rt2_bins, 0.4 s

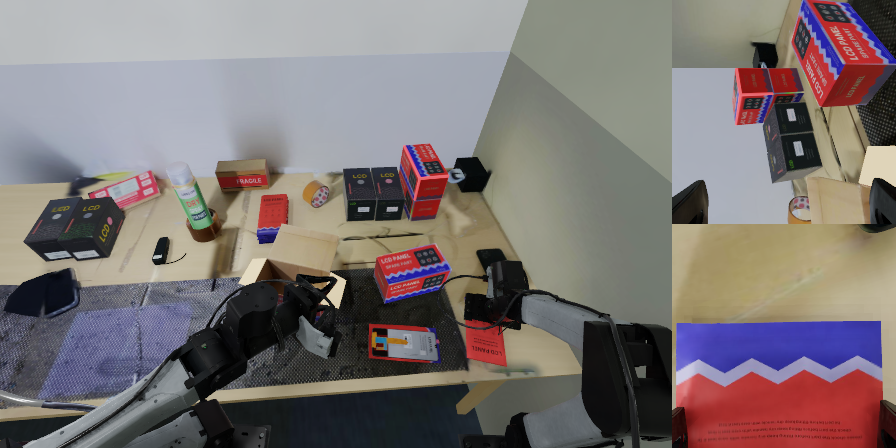R 317 -329 19, 40 -8 -91, -19 -98 0, 85. L 221 83 248, 66 -68 -32, -29 16 -94, 74. Camera -106 49 810, 68 3 -73, 4 -100 -1

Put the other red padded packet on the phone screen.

0 103 164 131 128 135 204 61 128 128 128 128 128 128 61
